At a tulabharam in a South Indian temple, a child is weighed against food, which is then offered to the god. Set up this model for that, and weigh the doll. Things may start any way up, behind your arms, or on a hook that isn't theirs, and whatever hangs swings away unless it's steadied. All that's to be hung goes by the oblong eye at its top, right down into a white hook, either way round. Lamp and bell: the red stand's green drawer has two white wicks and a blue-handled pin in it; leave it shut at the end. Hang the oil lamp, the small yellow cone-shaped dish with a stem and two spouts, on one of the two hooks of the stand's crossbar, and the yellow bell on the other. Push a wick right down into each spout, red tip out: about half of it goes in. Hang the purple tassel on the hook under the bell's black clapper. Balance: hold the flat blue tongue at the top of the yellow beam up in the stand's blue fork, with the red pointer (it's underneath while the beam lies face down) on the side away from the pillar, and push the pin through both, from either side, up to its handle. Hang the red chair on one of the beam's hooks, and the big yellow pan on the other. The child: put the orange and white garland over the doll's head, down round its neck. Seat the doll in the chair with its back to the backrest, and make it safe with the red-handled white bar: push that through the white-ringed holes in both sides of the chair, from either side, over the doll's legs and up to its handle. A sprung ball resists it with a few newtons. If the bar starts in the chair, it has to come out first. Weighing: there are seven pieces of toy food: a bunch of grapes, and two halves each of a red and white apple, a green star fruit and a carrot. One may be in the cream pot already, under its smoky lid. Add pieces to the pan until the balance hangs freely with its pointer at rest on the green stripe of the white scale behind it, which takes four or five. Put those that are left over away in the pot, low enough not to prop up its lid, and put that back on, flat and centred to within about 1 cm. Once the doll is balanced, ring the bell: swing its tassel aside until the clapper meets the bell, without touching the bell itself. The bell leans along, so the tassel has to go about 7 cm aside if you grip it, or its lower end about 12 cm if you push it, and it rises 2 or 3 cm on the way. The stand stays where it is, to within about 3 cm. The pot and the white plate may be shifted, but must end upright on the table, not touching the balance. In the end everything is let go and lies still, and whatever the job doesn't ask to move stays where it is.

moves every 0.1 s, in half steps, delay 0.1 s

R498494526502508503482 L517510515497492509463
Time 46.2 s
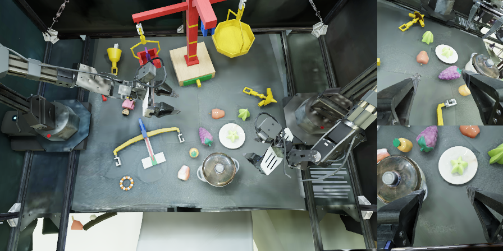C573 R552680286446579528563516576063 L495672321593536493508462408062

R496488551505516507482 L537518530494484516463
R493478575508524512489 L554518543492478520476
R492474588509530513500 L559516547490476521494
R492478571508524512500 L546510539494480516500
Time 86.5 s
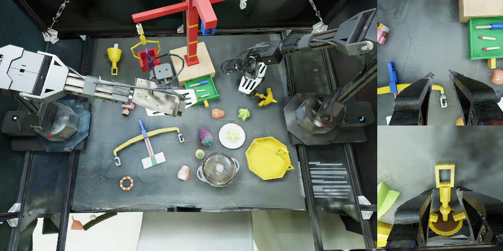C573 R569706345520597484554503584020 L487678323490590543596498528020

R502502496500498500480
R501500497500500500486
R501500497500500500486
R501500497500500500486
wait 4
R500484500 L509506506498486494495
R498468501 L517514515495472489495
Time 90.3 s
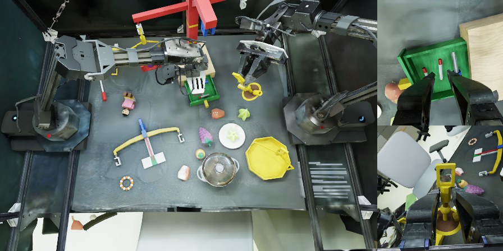C573 R541642324447521418437554555015 L512697349499600503489497599016

R489446505489494530490 L495504503
R490452507490494528490 L497502502
R493452507489494530490
R494452509489494530490
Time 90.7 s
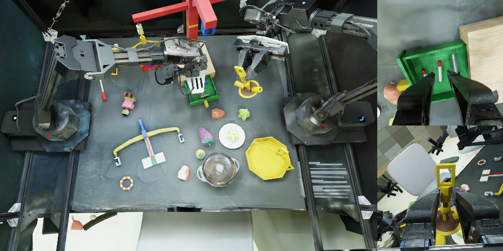C573 R540635324449507414426547548015 L512698349499600503488497599016

R496462508493496522490
R496466508494498519490
R497468507495498518490
R497470507495496518490
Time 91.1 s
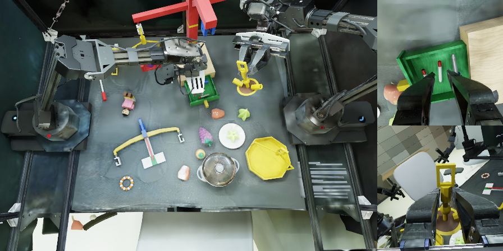C573 R539631324451498413420541544015 L512698349499600503488497599016

R497472507497496517490
R497474507496498515490
R497472507496498515490
R496472505496498515490
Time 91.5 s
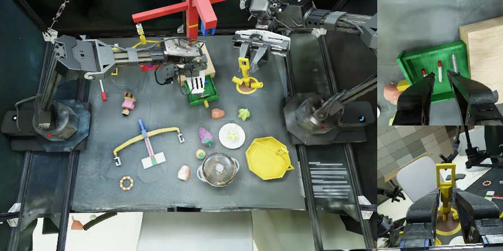C573 R539628324452492413417537542015 L512698349499600503488497599016

R498476504498498511490
R498482504498498508490
R498486504500498507490
R497486507500500507490
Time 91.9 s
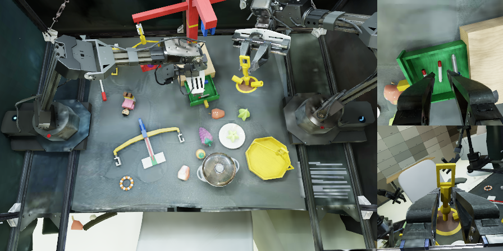C573 R539627324453489412416535541015 L512698349499600503488497599016

R498486504502500506490
R496486505
R498490504
R499494503
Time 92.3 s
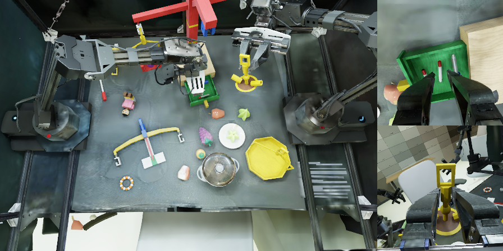C573 R539626325454489412415533541015 L512698349499600503488497599016

hold
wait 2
L500508500
L502516499
L500522500
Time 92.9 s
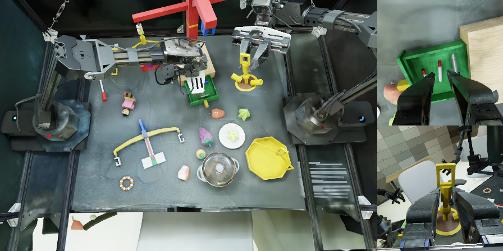C573 R539625325454489412415533541015 L512698349500600503488497599016

L497528499
L497524499
L496524498
L497524499
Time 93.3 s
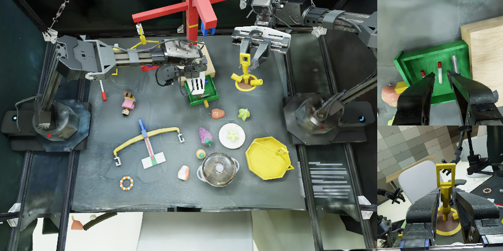C573 R539625325454489412415533541015 L512700350500600503488497599016

L496526501
L496526498
L496526498
L496522498
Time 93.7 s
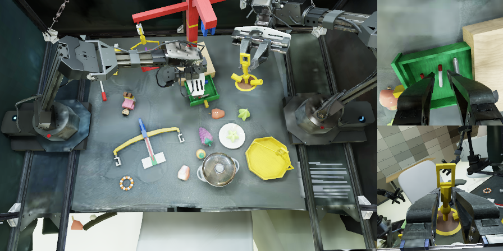C573 R539625325454489412415533541015 L512703350500600503488497599016

L496516498
L496514498
L496512498
L496512498
L496512498
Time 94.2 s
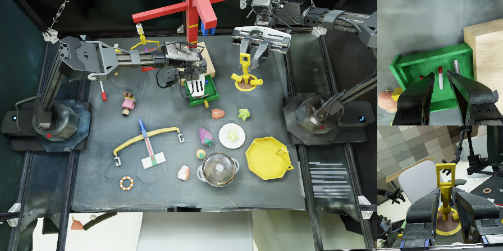C573 R539625325454489412415533541015 L512704349500600503488497599016

L497508499498502501484
L497508499498502501484
L499508498501502502494
L499506498
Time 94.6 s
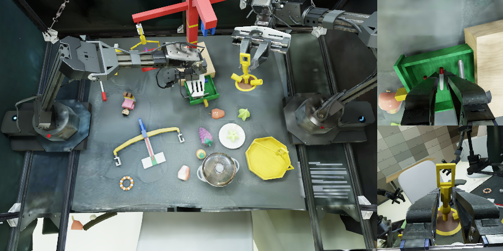C573 R539625325454489412415533541015 L512704349500600502488498599005

L497508499
L497508499
L496508498
L497508499
L497508499
L496508498
L497508499
L496508498
L497508499
L497506499
L497508499
L499506498
L497506499
L497508499
L497508499
L499488498
L503470498
L506442498504504499496
L511418498507506495496
L517404496517516493496
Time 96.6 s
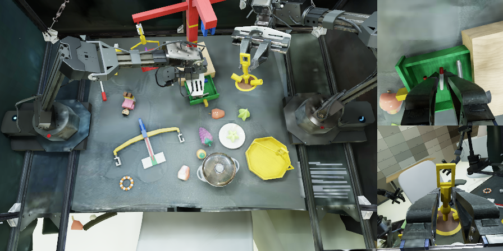C573 R539625325454489412415533541015 L510701350496600503489496599004

L525394495528524491496
L528396491535530491496
L527400489536532492496
L528400491536530490496
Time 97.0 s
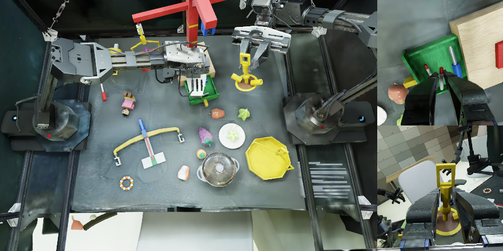C573 R539625325454489412415533541015 L513690348498598520504480598004

L527398494536530490496
L528392491538530488496
L528392491538530488496
L528388488538528488496
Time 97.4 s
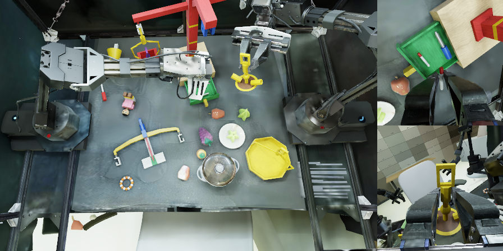C573 R539625325454489412415533541015 L516678346506592540519460590004

L526388485538528488496
L525382483538528488496
L525378480539528486496
L523374477539526486496
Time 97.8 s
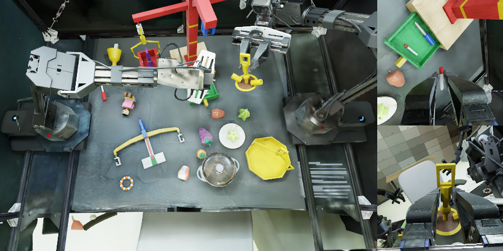C573 R539625325454489412415533541015 L520665343516581557530441575004

L524372474539526486496
L519382475537524487496
L515384475534522486496
L511390478530520487496
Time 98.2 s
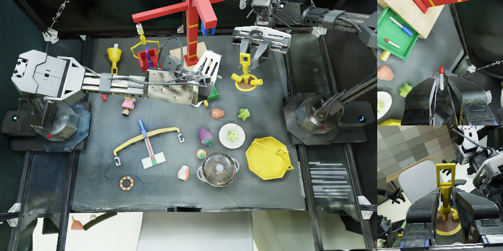C573 R539625325454489412415533541015 L523650339527567569536426557004

L510396479528518488496
L505424487518512490496
L502444492510508493496
L499458498505504494496
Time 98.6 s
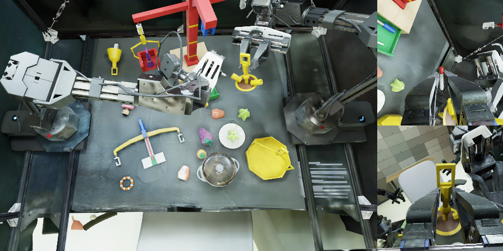C573 R539625325454489412415533541015 L524642335534559573538420547004

L498462501505502494496
L498462501503502493496
L498464501503502493496
L498470501
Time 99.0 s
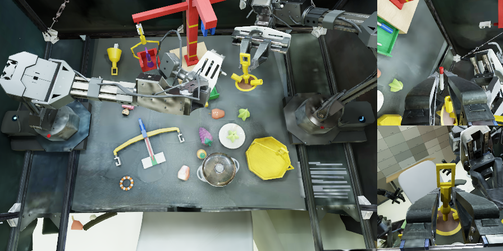C573 R539625325454489412415533541015 L524639336535557574537419545004

L500482500
L501490497
L502494499
hold
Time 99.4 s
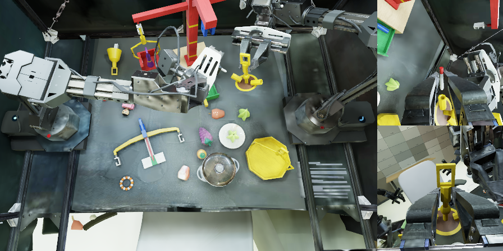C573 R539625325454489412415533541015 L524637336536556574536418545004

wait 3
L505502494
L509504492500496500496
L510504490
L513514491500496500496
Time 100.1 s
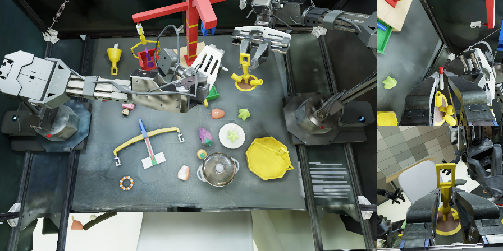C573 R539625325454489412415533541015 L524635335537556574534417545004

L515522490
L512522492
L508520494
L506520498
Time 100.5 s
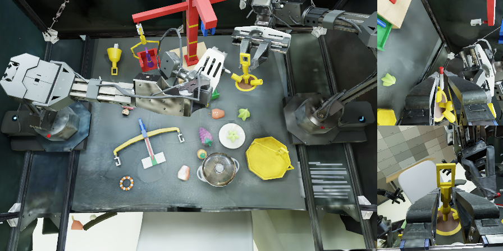C573 R539625325454489412415533541015 L526635333537556574533417545004

L504520499
L504520502
L504520502
L503514501
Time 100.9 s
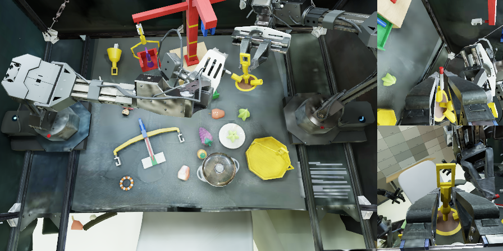C573 R539625325454489412415533541015 L526636333537556574534417545004

L502508499
L499504503
hold
hold
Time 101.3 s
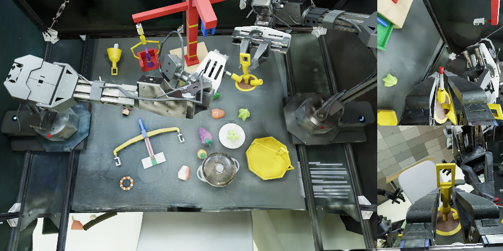C573 R539625325454489412415533541015 L526637333536556575534418546004

L501502502500498500496
L499502506
L501502504
L501504504
L501504504
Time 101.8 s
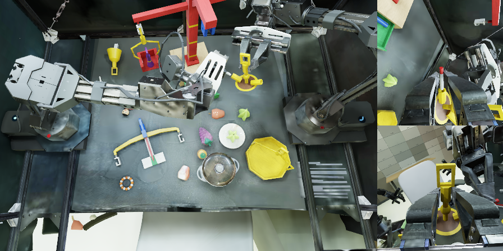C573 R539625325454489412415533541015 L527638333536556575533418546004

L501502504
L499504506
hold
L499500506
L499500506
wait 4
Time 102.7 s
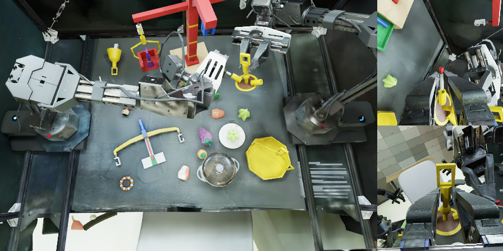C573 R539625325454489412415533541015 L527638334535556575533418546004

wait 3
L503500493
L504500492502500503496
L509500489
L511500488
L511498488
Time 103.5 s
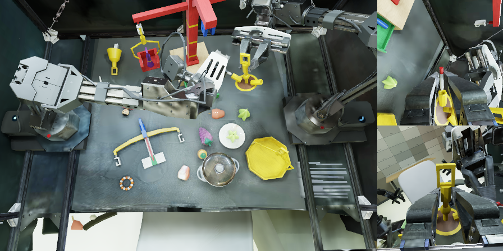C573 R539625325454489412415533541015 L527638334534556576534418546004

L510496486
L510498486
L511498485
L509498484
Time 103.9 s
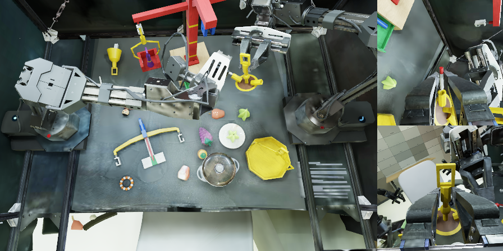C573 R539625325454489412415533540015 L528639334533556576534418546004

L509498484
L507496486
L507496486
L507496486
L506498484
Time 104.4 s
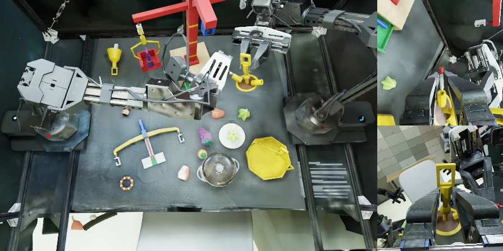C573 R539625325454489412415533540015 L528639334533556576534418546004

L506498484
L504498485
L505498487
L505498487
L504498488
L504500488
L502498489
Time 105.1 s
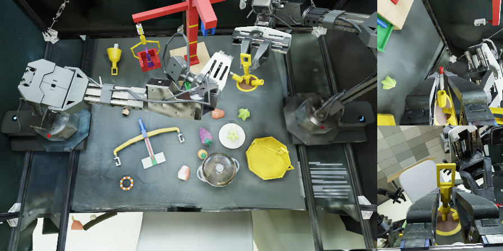C573 R539625324455489412414533540015 L529638334533556576534418546004

L504500488
L504500488
L502498489
L503500491
L502496489
L504500488
L504500488
R498500504 L503500491
L503500491
L502498492
L503500491
L503498491
L503500491
L499500496
L498500501
R498502504 L495500506500500500496
L492498506
L488498508
L485496510
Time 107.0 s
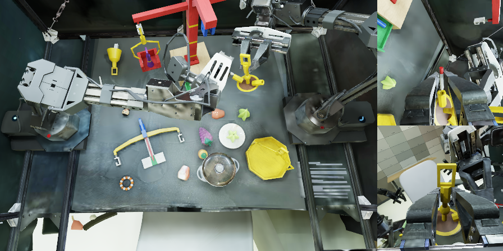C573 R539625325455489412415533540015 L529639334534555576534417545004

L484500508
L487496509
L488496508
L488494508
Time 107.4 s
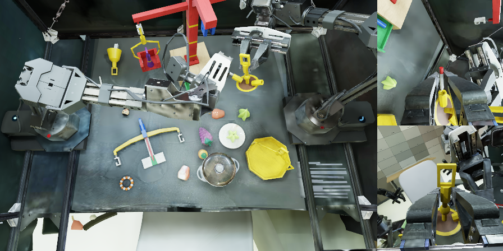C573 R539625325454489412415533540015 L529639334534555576535417544004

L488496508
L488494508
L491496508
L491494508
L494496509
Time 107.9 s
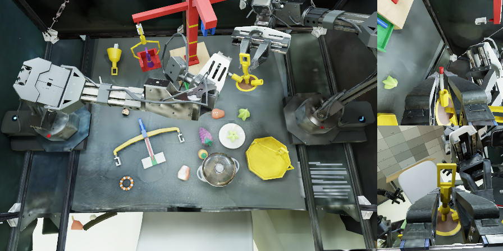C573 R539625325454488412415532541015 L528639334534556576535418545004

L494496509
L495496511
L497496509
L498496508
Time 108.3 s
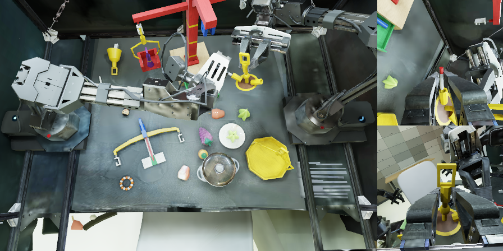C573 R539625325453488412415533541015 L528638334534556576534418545004

L499502506
L501502504
L499498506
L499500506
L499498506
L501500504
L501502504
L501500504
hold
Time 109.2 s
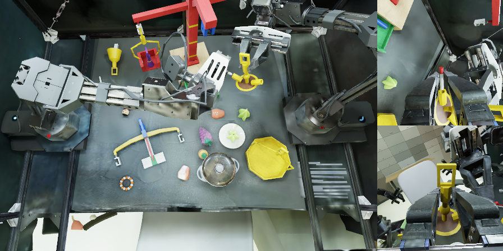C573 R539625325454489412415533541015 L527638334534556576534418545004

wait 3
L499500498
L499504498499502498496
L498502497497502495496
L498500497497504495496
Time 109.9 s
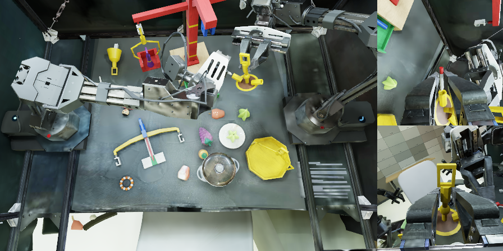C573 R539625325454489412415533541015 L527639334535556576534417545004

L497496499
hold
hold
hold
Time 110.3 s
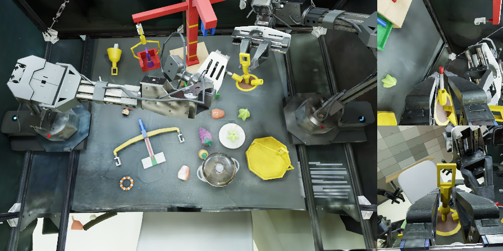C573 R539625325454489412415533541015 L527638334536556575533417545004

hold
hold
hold
hold
